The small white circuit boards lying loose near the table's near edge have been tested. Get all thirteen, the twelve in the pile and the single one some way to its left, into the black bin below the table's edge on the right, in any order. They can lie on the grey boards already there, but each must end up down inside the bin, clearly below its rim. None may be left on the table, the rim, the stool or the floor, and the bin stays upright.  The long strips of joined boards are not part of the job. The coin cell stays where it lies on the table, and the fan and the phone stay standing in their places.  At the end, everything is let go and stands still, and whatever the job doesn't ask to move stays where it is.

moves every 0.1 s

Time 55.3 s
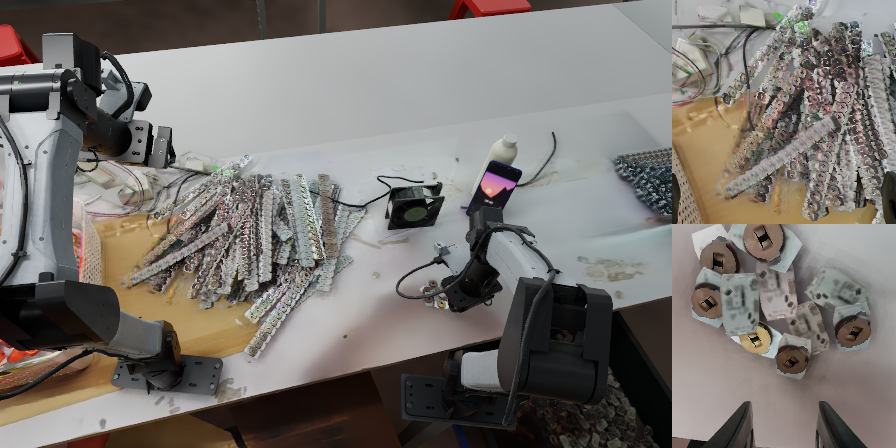C555 R569702341499600498591502542032 L421632379503587549600502491098

R501495505
R502494505
R502494505
R502494504
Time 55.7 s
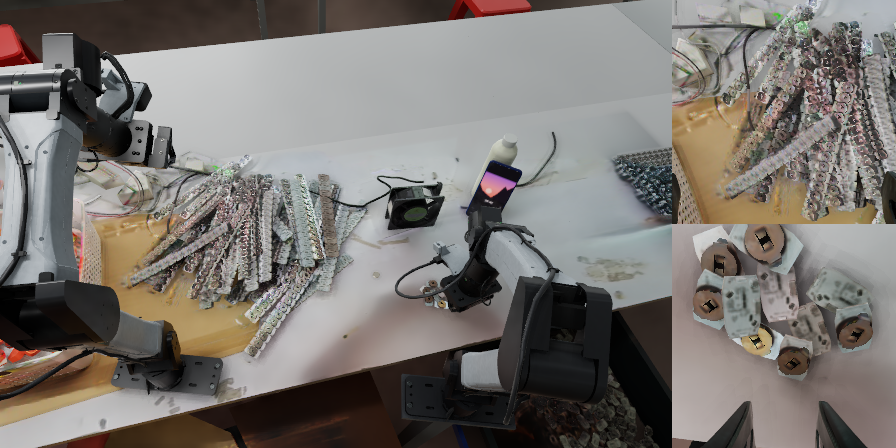C555 R569702341499600498591502541032 L421632379503587549600502491098

R502494504
R502495503
R501497501
hold
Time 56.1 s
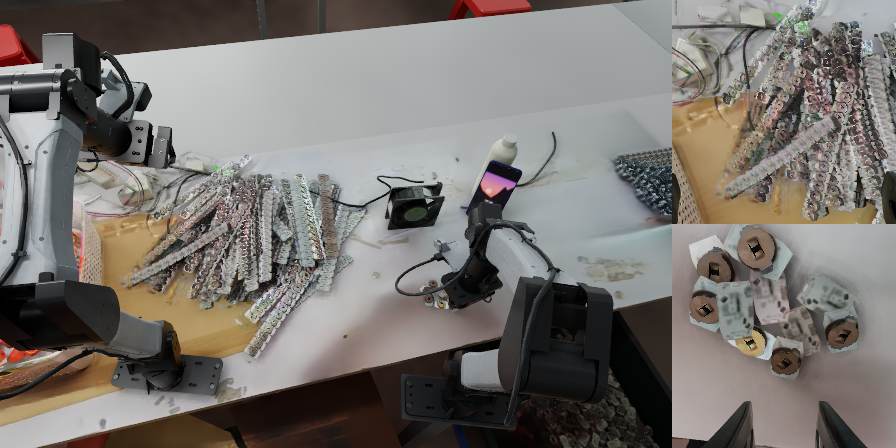C555 R570701342501600499591500541032 L421632379503587549600502491098

hold
hold
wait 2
R500509501
R500518502500499501500
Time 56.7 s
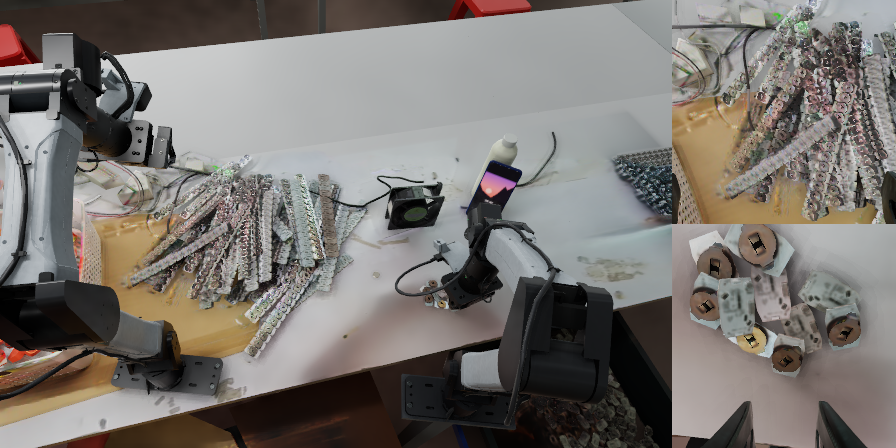C555 R570701342501600498591500541032 L421632379503587549600502491098

R500523501
R500526500
R500518500
R500511501
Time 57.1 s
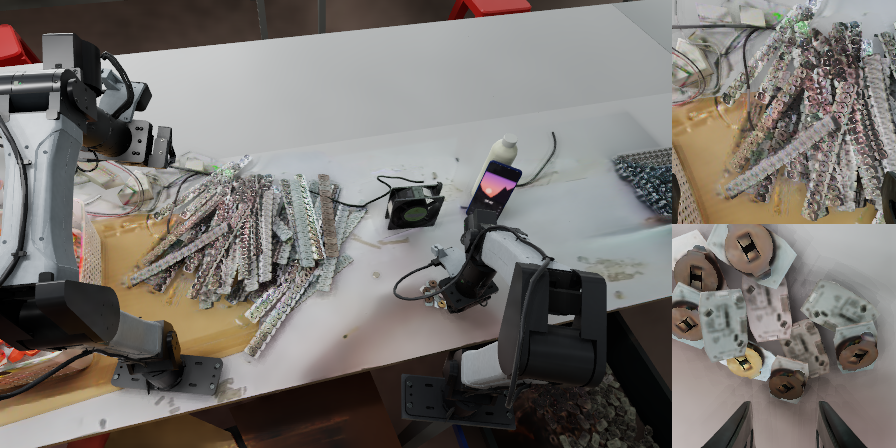C555 R570706342501600497591500541032 L421632379503587549600502491098

R500507501
R500506499
R499506498
R499507497
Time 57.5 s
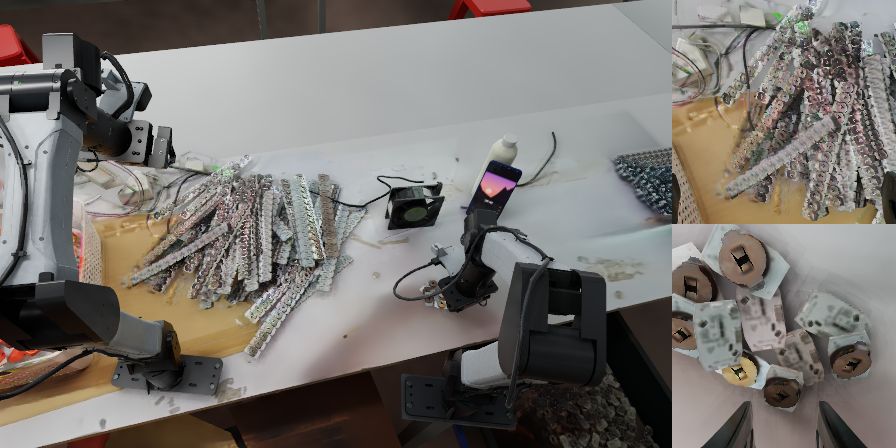C555 R570707343501600499591500541032 L421632379503587549600502491098

R499509497
R499510498
R499510499
R499509501
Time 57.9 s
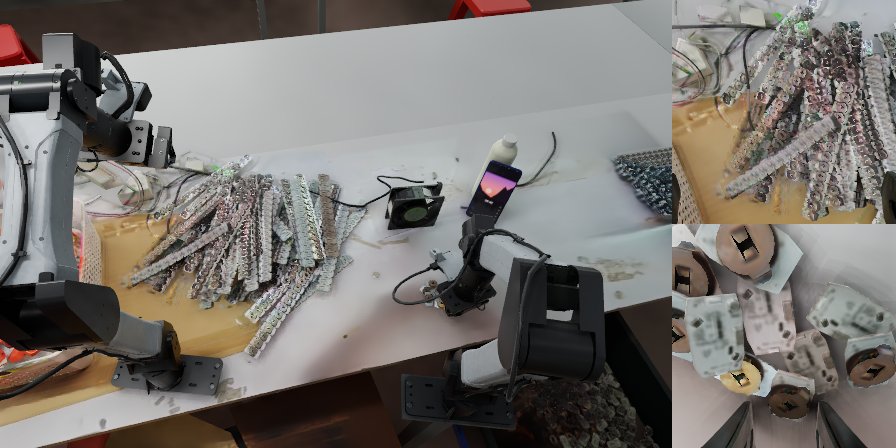C555 R570710342501600497591500541032 L421632379503587549600502491098

R499506502501499500478
R499504502501499500478
R498504499500499501488
R499504499500500501494
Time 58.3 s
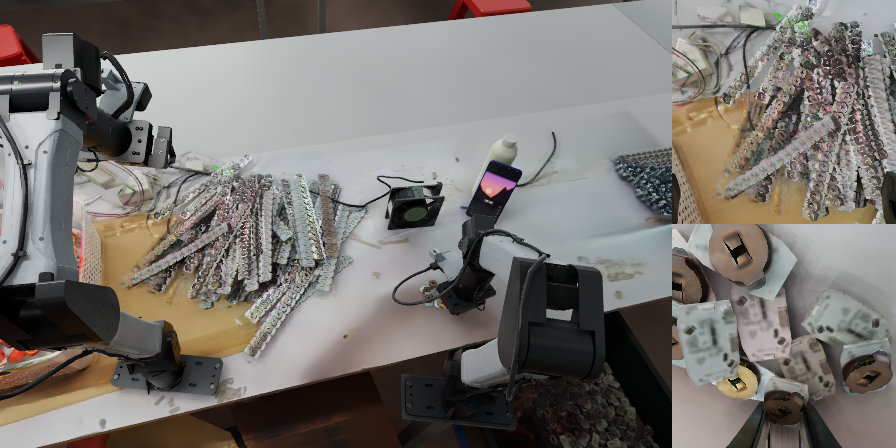C555 R570710342501600498591500541017 L421632379503587549600502491098

R499504499500500501494
R499504499500499501494
R498497499500499501504
R498490499
R500480499
R502470500
R506468501
R509471498
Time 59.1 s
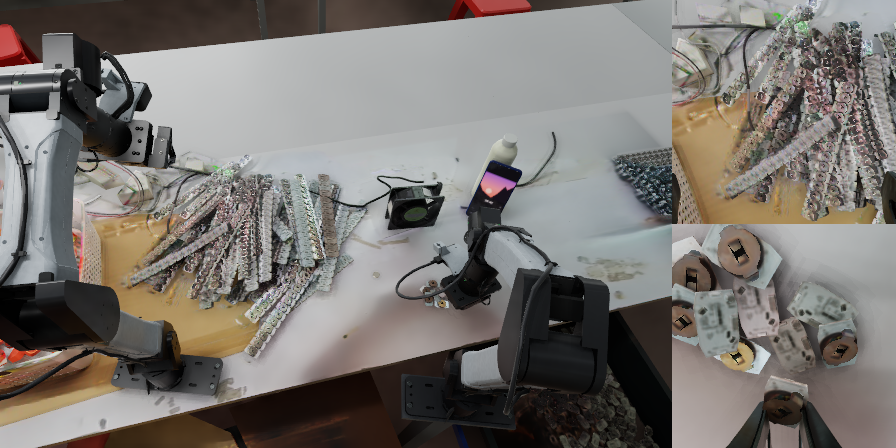C555 R571704343502600500591499542017 L421632379503587549600502491098

R506482494
R502489494
R499492497
R499492500
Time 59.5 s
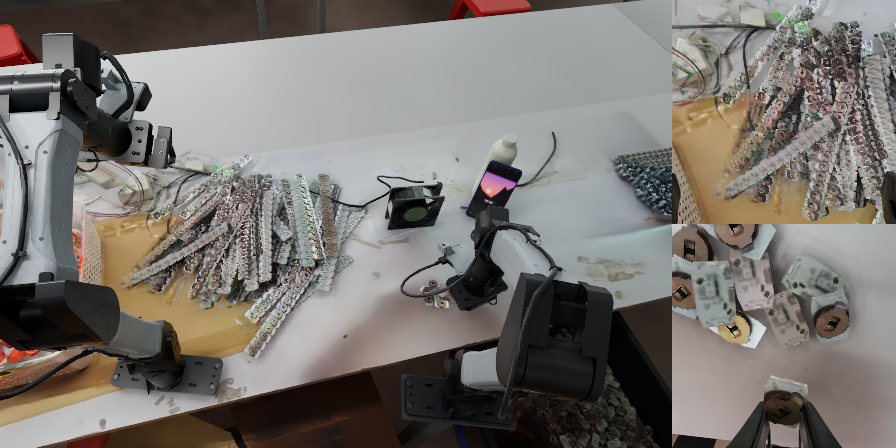C555 R573702341501600497591500542017 L421632379503587549600502491098

R499492502
R499492503
R499493503
R499496502
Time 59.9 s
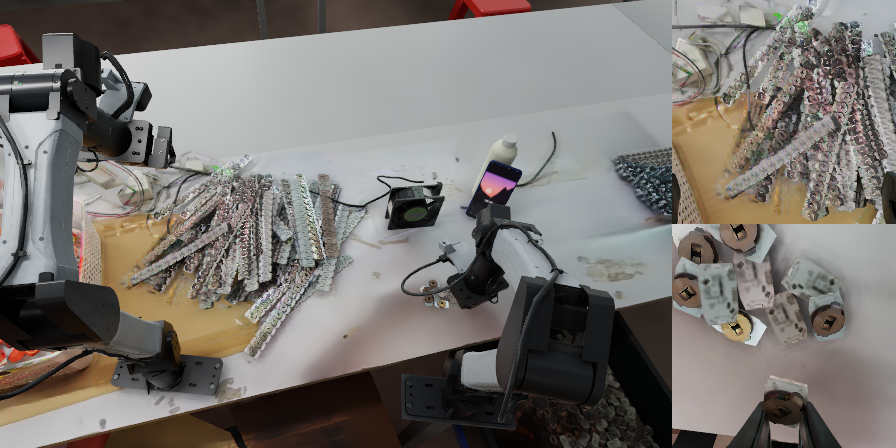C555 R572700342501600499591500542017 L421632379503587549600502491098

hold
hold
hold
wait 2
R511500495501503500500
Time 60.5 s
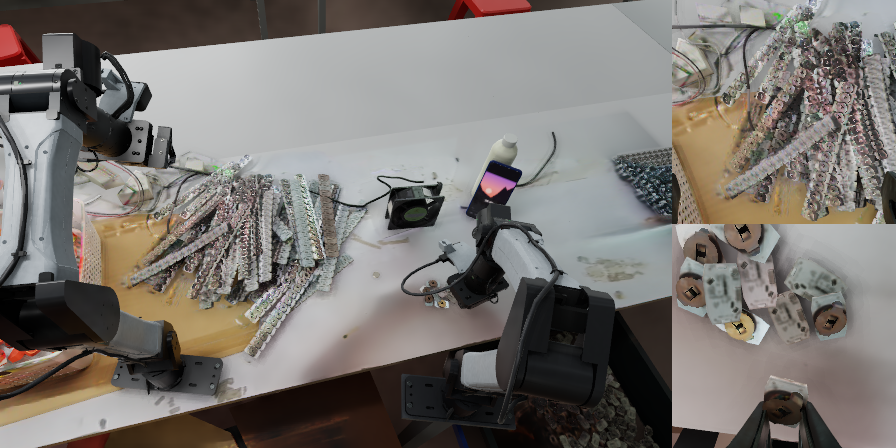C555 R573700341500600499591500542017 L421632379503587549600502491098

R521500489501506500500
R531501482502509500500
R532504475501510501500
R531507470500509502500
